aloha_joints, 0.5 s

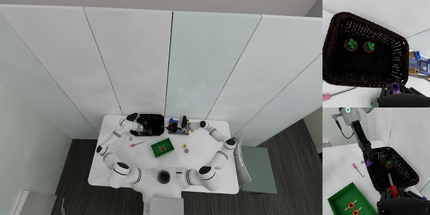R joints 50 76 39 70 -51 41 -72, 414 -43 188, 19 74 -65, 97 -26 0, 17. L joints -36 -90 -78 -91 -66 79 131, 391 123 170, 24 -42 -88, 18 -87 46, 21. Camera -141 22 1462, 50 1 -86, 3 -100 1
[-0.629, -1.565, -1.354, -1.580, -1.152, 1.373, 2.281, 0.33, 0.879, 1.333, 0.686, 1.218, -0.888, 0.715, -1.250, 0.27]

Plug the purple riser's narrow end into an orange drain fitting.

[-0.609, -1.637, -1.471, -1.363, -1.287, 1.317, 2.224, 0.00, 0.879, 1.333, 0.686, 1.220, -0.886, 0.715, -1.252, 0.00]
